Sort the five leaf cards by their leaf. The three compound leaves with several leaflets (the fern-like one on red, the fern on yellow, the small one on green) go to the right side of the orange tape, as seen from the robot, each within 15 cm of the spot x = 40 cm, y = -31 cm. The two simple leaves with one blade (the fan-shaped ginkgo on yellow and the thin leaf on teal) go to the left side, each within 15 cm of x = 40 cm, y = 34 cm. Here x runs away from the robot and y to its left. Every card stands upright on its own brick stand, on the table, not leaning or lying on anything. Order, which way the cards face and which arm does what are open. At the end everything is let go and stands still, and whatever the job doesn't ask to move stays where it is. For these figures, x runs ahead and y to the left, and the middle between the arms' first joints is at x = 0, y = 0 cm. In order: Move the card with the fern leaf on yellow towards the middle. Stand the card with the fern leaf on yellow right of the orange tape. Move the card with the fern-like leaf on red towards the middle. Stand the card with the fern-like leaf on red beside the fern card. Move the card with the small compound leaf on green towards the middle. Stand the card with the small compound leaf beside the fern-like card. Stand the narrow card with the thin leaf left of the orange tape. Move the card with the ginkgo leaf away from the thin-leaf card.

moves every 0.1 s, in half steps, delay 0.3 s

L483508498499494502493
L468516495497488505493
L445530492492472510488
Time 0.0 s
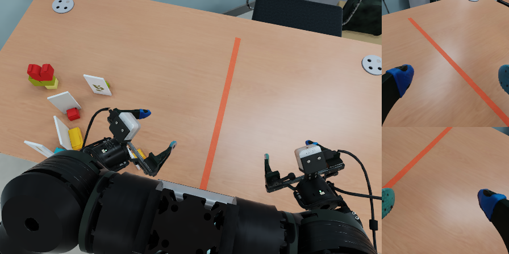C567 R557652301481544588595486528093e557614204 L484646311575531559563495422092e427613234

L430542490487458515491e519472457
L434542489482448519488e534478451
L446534490477444518492
L461520493478442513488
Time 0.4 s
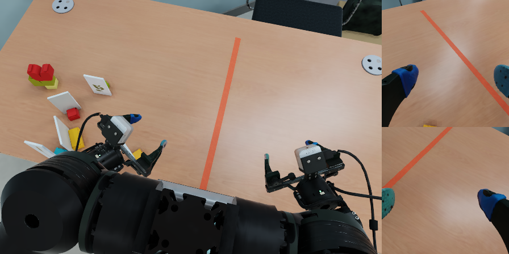C567 R557652301481544588595486528093e557614204 L476649310565536568573497432080e429610229

L471518492478442511492
L480516494475442508488
L485514497476440504492
L491508504477440499488
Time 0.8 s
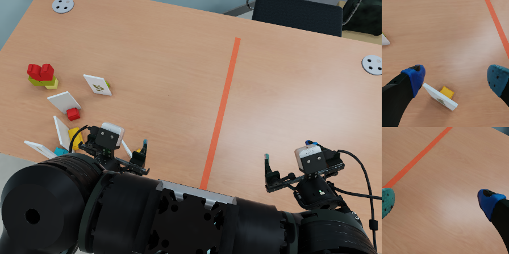C567 R557652301481544588595486528093e557614204 L465656309531552580593500463067e436608221

L493512504477442497492e537556534
L495508505483452496500e522552540
L499510506486464495500
L499518506491478496500
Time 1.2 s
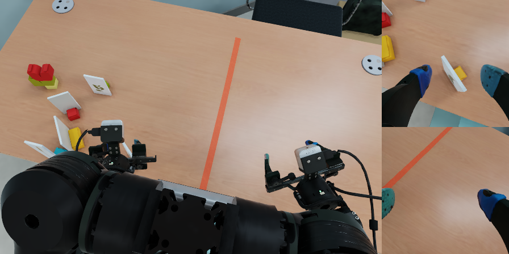C567 R557652301481544588595486528093e557614204 L458661306488571570599505513051e451615219

L499526506497492497500
L499518502
L498508500
hold
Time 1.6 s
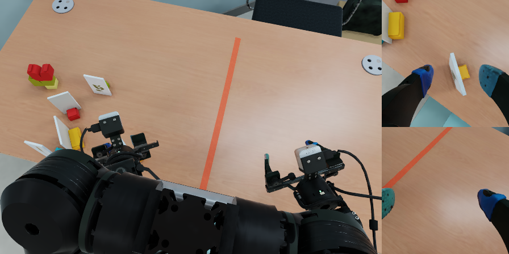C567 R557652301481544588595486528093e557614204 L457663307474576560594505534049e456623225

hold
L502502501
L502502501
hold
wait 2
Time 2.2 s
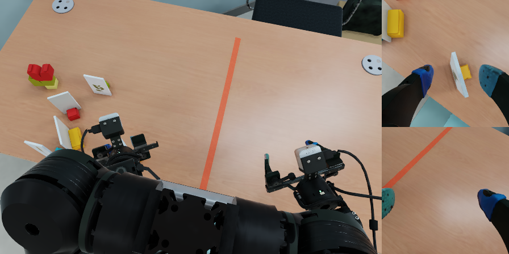C567 R557652301481544588595486528093e557614204 L457664307474576559594505535049e456623226

L499518506498498500500
L497534513
L495550515
L493558514
L494550510
L493536506
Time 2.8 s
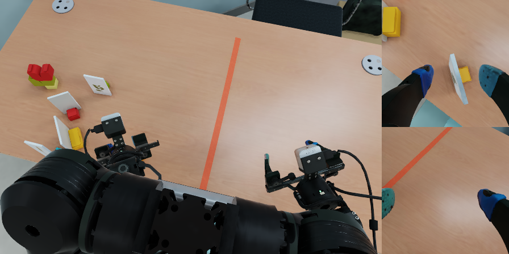C567 R557652301481544588595486528093e557614204 L457668308474577559593505536049e457625227

L497516505500500500460
L498504500500500500460
L500498502500500500466
L500500500500500500485
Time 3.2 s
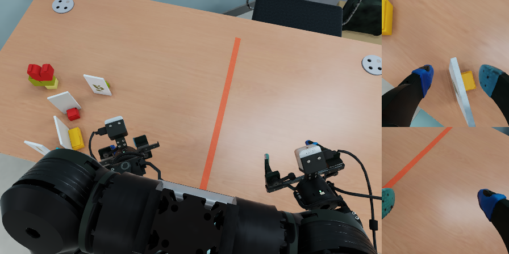C567 R557652301481544588595486528093e557614204 L456677311473577558593505536049e457627230

hold
hold
hold
hold
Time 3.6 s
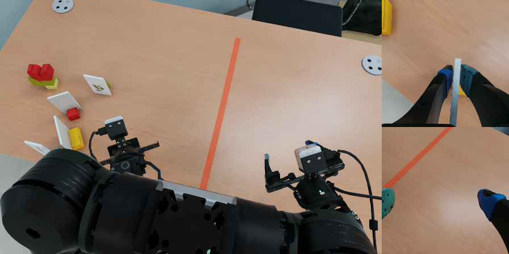C567 R557652301481544588595486528093e557614204 L455678311473577558593505536005e458627231

hold
L500484508
L500470516
L514456532502504501496
L527450543504508501496
L536462541504512499496
L534474533504510499496
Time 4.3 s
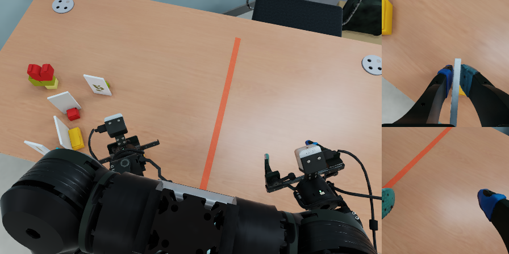C567 R557652301481544588595486528093e557614204 L456675312473578557593505536005e458628232

L521488518502506500496
L510494508
L504498501
L502498501
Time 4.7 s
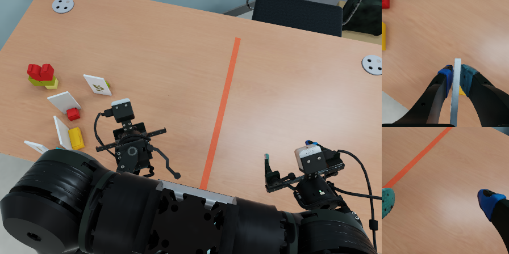C567 R557652301481544588595486528093e557614204 L460669318476577559595505532005e458631237

L502498501
L504498501
L504498501
hold
hold
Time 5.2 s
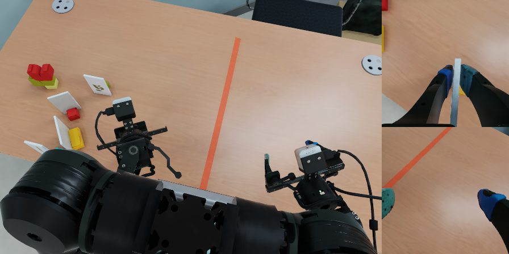C567 R557652301481544588595486528093e557614204 L461669319477577559595505531005e458631238

hold
L515494511500506500496
L528490522500510500496
L561490541502518500496
L586494552500526500496
L608502557500532498496
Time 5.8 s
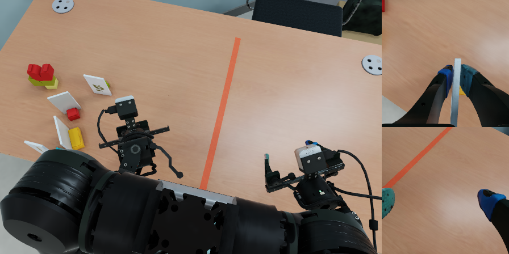C567 R557652301481544588595486528093e557614204 L464668320478577560596505529005e459632240

L617506559500534500496
L618516556498534500496e524510585
L618520556498532500496e523504587
L595528547499526502496
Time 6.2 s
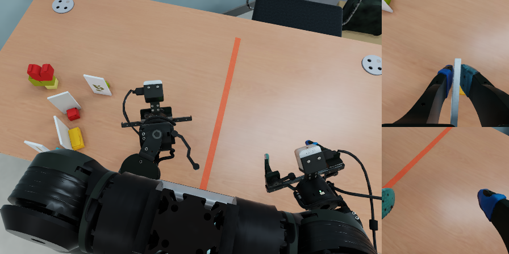C567 R557652301481544588595486528093e557614204 L481667331490576564599505510005e463636251

L577534539500520500496
L550542521498512499496
L525544509496506501496e498496527
L506538501e488498519
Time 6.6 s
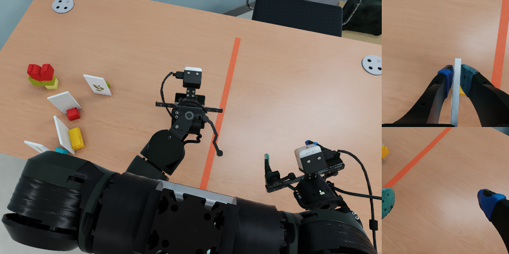C567 R557652301481544588595486528093e557614204 L502670342503576565599505490005e468637266

L496526501
L496516499500500502530
L500508498500500500530
L500506498498500500521
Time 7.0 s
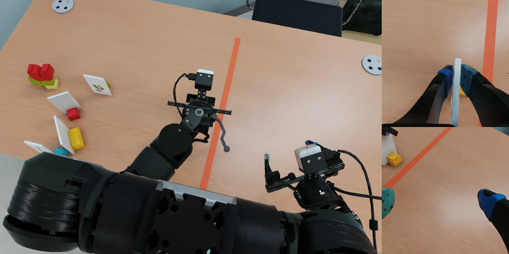C567 R557652301481544588595486528093e557614204 L507677344506577564599504485005e470636271

L499506496
L499506496
L499504496
L500504498
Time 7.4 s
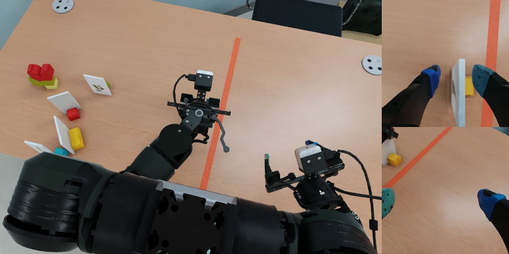C567 R557652301481544588595486528093e557614204 L507678344506576564599505485033e470636271

hold
hold
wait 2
R495500503500500500493 L501482494
R488502509498502500493 L500462490
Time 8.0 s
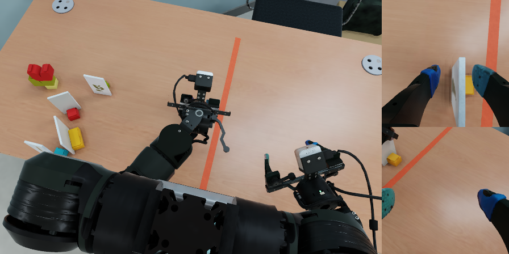C567 R557652301481544588595486528093e557614204 L507678344506577564599505485034e470636271

R476504518496504501489 L500434490503496497500
R465502525497504503492 L498426484501494498500
R453500534497506503489 L479442489501494498500
R446502541495508503493 L458460498503494497500
R435502548494508508490 L412482502500488500509
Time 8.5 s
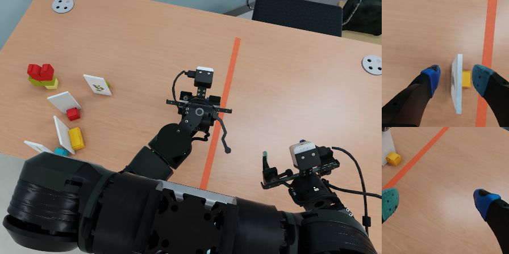C567 R555653302483546587595486526083e557616205 L507672342505578563599505486034e469636271

R434502551492510508493 L383488507498484499509
R431502549491512506489 L362492508498480499513
R431500549492512508492 L362490508498478499509
R431504549490510511490 L360490506498476499514
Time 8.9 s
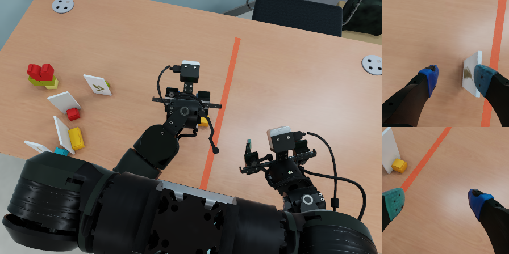C567 R544656310488552584597490520069e550625213 L496664341502578562600503492040e462636269

R433508549488510509493 L360490508498476499510e462494476
R433510549487510507489 L358492507498478499514e465492482
R433510549490510509492e483518574 L359492504497478497510
R433512549490510509490e493512574 L355492505498476500514
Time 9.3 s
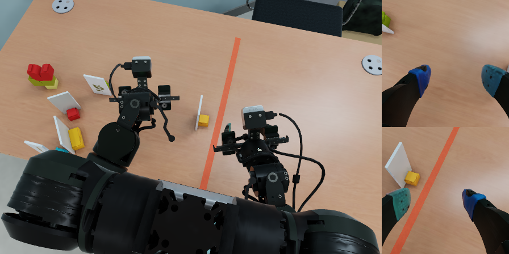C567 R533656318492557582599495513057e541632223 L472663342496580559600501505055e450635266

R437516548491506504493 L356494507498476500509
R442516542493506504490 L357500505496478499513
R451518536493506504492 L355500505496480499510
R463518527495502503500e505498548 L372506506498484499505
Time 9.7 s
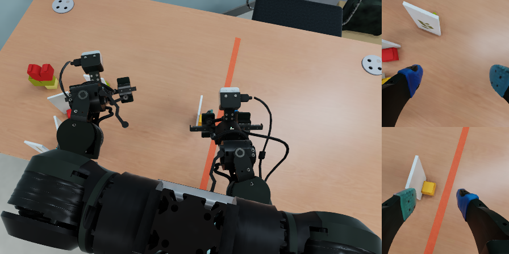C567 R519659328496564577600502503043e535635238 L441661343489582556598499521074e442633264

R473516523496500501500e518500541 L386512506500486498500
R488516517 L426518507500490498500
R493514512 L454522507500494500500
R495508505 L482514504
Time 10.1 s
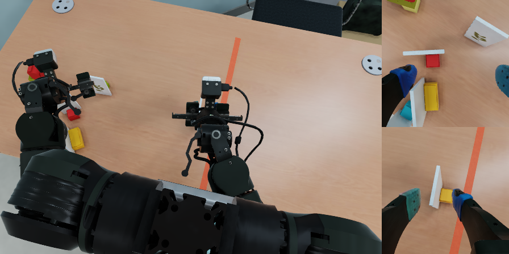C567 R510663335496567574600506499034e531635247 L415663344484584552595499531086e434629266

R495500503e512500509 L492504500
R497498503e514500509 L497496503
R503500503 L497496503
L497496503
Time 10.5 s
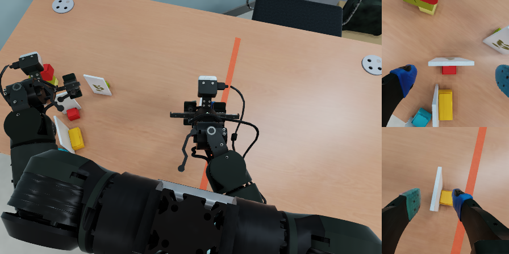C567 R509666336497568573600504500034e532635250 L407666345482584551594499535086e432627268

L497496503
L499496502
hold
hold
